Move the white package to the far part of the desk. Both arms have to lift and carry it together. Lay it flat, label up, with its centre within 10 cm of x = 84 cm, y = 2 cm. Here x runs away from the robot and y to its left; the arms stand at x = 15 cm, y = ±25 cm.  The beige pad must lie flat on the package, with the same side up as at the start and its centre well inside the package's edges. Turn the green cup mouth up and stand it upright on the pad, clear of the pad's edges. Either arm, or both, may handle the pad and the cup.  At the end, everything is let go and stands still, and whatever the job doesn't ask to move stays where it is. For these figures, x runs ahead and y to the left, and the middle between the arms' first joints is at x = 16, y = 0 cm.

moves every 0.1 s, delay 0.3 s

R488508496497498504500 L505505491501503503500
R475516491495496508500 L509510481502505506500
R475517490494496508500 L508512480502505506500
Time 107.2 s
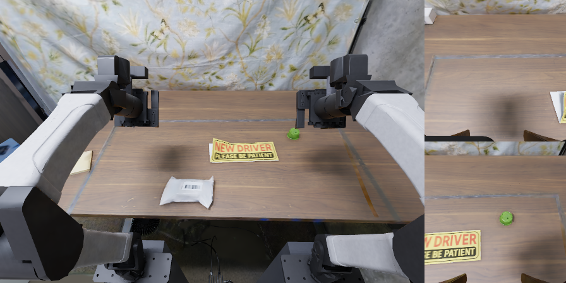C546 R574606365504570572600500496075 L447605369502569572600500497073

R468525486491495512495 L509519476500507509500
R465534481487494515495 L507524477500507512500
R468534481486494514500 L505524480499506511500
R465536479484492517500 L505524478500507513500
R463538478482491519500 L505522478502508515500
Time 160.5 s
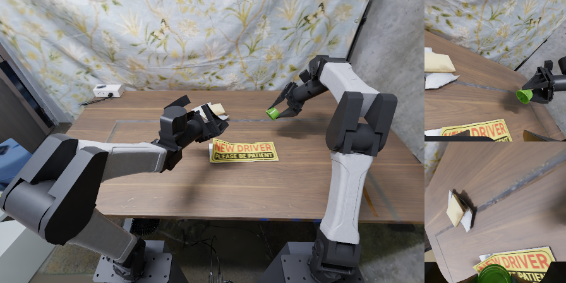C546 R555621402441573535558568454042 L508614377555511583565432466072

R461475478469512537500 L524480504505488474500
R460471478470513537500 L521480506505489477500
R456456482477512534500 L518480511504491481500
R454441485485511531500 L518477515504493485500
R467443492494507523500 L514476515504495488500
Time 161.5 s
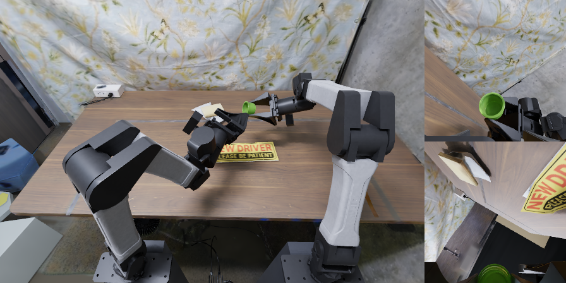C546 R531609395412541523500550413042 L523608378539486591542415469072

R501485491501499503500 L507495502
R501487495 L505496501
R501494496 L502498501
R501500498
R501503499
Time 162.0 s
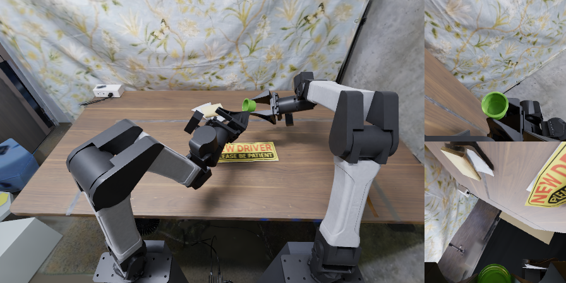C546 R531605393410537524497550413042 L525606379538484591540414468072

R500504499
R500503499
R500503499
R500503499
R500503499
R500503500
R500503500
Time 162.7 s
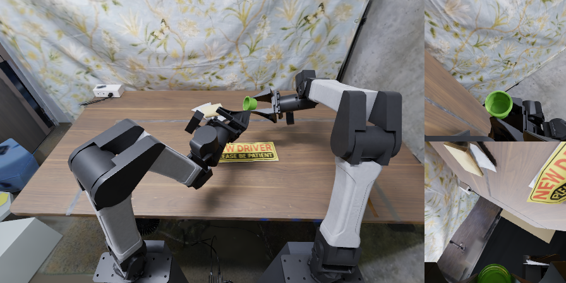C546 R531604393410536524497550413042 L525606379538484591539414468072

R500502501
R500502501
R500502501 L505496512
R500502501 L509493521
R500502501 L512492526
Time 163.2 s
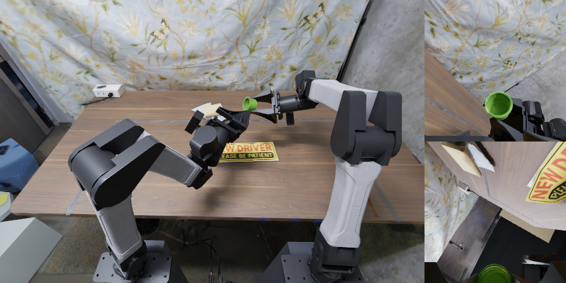C546 R531605393410537523498550413042 L525606379538484591539414468072

R500502501 L509500523498501502500
R500502501 L506509519496501504495
R500502501 L507515515494502505495
R500502501 L508516512494503505495
L508514510495503505500
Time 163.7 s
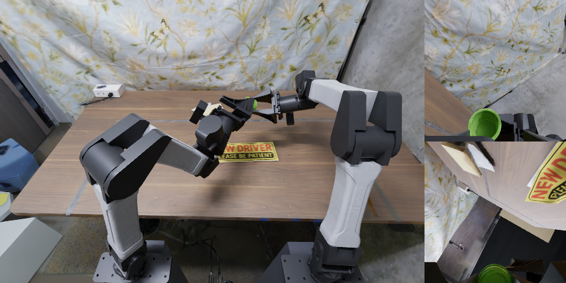C546 R531605393410537523498550413042 L528599387535477591536414465072

L508515509495503505500
R498501500 L508515508495504505500
R498501500 L509514508495504505500
R498500500 L508514507495504505500
R498500500 L508515504495504505500
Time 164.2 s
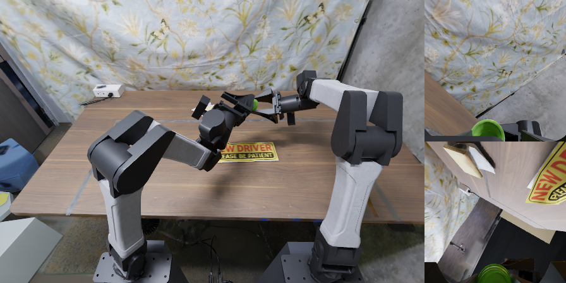C546 R532605393410537525497550413042 L529599392534478591536413466066

R498500500 L508516501495504505500
R497500500 L508516499495505505500
R498500500 L507516499495504505500
R498500500 L508516499495505505500
R498500500 L508516499495505505500
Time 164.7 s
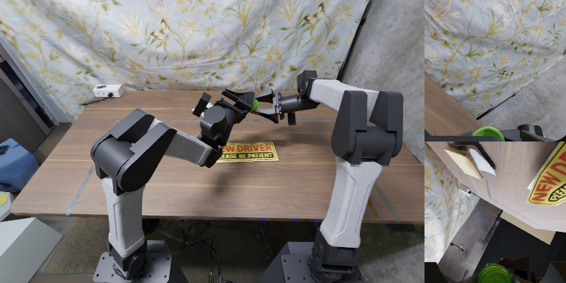C546 R532605393411537525497550413042 L530598394534478592537413466066

R498499500 L507516499495504504500
R498498499 L507514498496504504500
R498496499 L505511498497503503500
R500497500 L502505498
R504498502 L498497499
R505499502 L497494500502498498500
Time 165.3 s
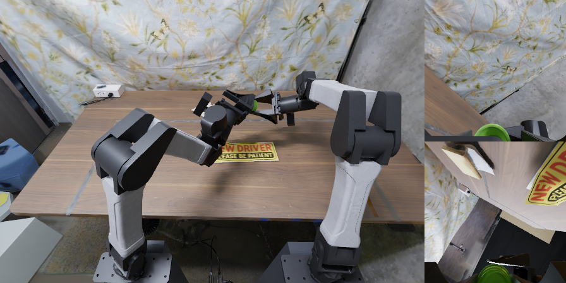C546 R531605393410537523498549413042 L531603394539485591540414469066

R504499502 L497494500502498498500
R503499502 L496494500502498498500
R503499502 L497494500502498498500
R503499502 L497494500502498498500
R503499502 L497494500
R503499501 L498495500
R501499501 L498496499
L499498499
hold
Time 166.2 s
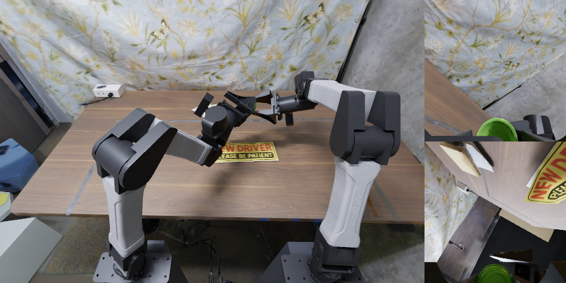C546 R531605393410537523498549413042 L531603394539485591539414469066

hold
L500502499
L500502499
L499502499
L499502500
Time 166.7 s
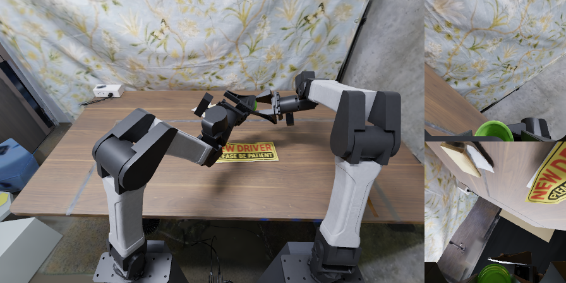C546 R531605393410537523497549413042 L531602394538483591539414468066

L500502500
L500500500
hold
L500500500500501500495
L500500500500501500495
L500500500500501500489
L500500500500501500489
L500500500500500500489
